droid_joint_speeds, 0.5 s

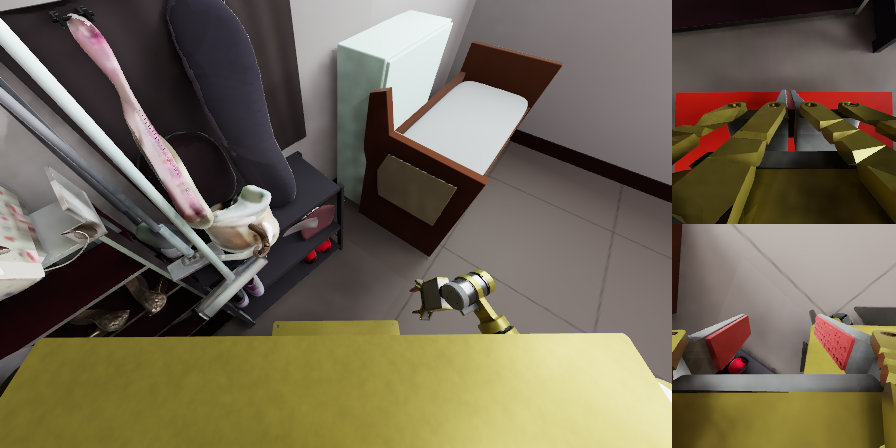R joints -111 93 -117 112 -6 -84 -65, 298 -298 -288, 13 16 -98, -99 3 -13, 70. L joints -70 -113 33 -43 53 -17 -35, 20 509 -520, 33 27 -91, 63 -77 0, 0. Torso joints 10. Base. Camera 63 -2 596, 56 0 -83, -1 -100 0

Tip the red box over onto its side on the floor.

[0.00, 0.00, 0.00, 0.00, 0.00, 0.00, 0.00, 0.14, -0.06, 0.04, -0.07, 0.11, -0.06, -0.04, 0.10, 1.00, 0.000, 0.000, 0.000, 0.000]
